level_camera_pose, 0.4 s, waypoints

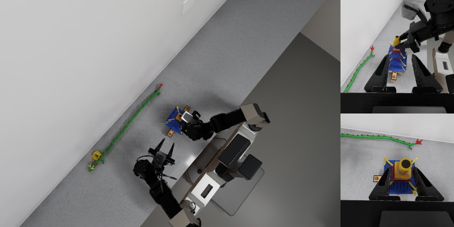R 52 1031 156, -65 60 47, 58 -1 82, 45. L -12 938 23, 43 26 86, 90 -1 -44, 45. Camera 1303, 0 99 17, 100 0 0
R513758289435560547558499582045 L497734256543526586590499456045

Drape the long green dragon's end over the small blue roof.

R518747287434560546557500582046 L497734256543526587590499456045
